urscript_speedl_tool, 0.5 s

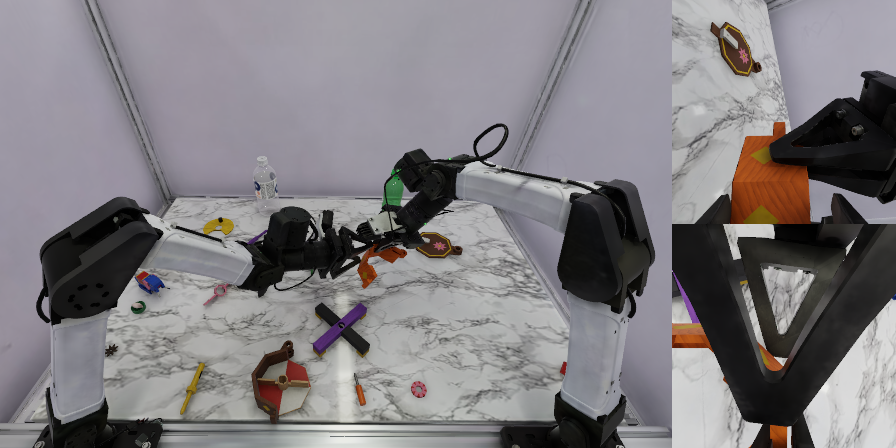R 102 503 523, -55 83 5, -39 -31 87, 7. L 61 499 503, 89 26 36, 34 -92 -18, 63. Camera 659, 1 64 77, 100 -1 0

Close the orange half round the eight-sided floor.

speedl(in_tool([-0.002, 0.001, -0.001, 0.00, 0.00, 0.00]), a=5) # right
rq_move(255) # right
speedl(in_tool([-0.002, 0.000, -0.001, 0.01, 0.00, 0.00]), a=5) # left
rq_move(85) # left
